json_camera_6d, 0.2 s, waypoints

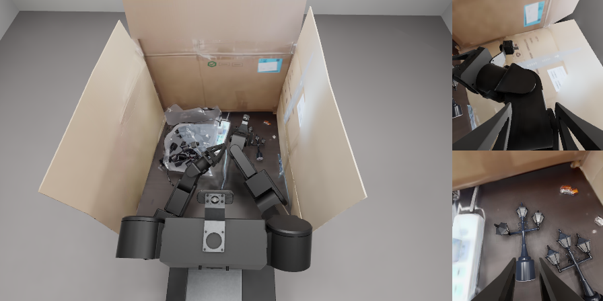R 86 -81 1330, 18 -21 96, 96 26 -12, 25. L -12 -15 1153, 76 -65 5, -7 -17 -98, 50. Camera 1207, -1 -49 -87
{"right": {"position": [0.086, -0.081, 1.330], "rotation": [0.228, -0.942, -0.246, 0.957, 0.264, -0.124], "gripper": 0.025}, "left": {"position": [-0.012, -0.015, 1.153], "rotation": [-0.645, -0.743, 0.176, -0.074, -0.168, -0.983], "gripper": 0.050}}

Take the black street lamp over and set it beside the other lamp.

{"right": {"position": [0.094, -0.071, 1.318], "rotation": [0.200, -0.932, -0.302, 0.959, 0.250, -0.137], "gripper": 0.025}, "left": {"position": [-0.012, -0.015, 1.152], "rotation": [-0.645, -0.744, 0.177, -0.074, -0.170, -0.983], "gripper": 0.050}}
